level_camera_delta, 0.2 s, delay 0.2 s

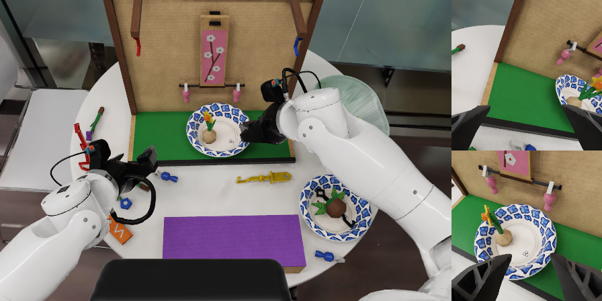R 105 683 516, -35 71 62, 88 3 47, 37. L -159 724 449, 16 47 87, 91 -42 6, 70. Camera 847, 5 84 54, 100 -6 0

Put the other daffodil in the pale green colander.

R455505507501482498501
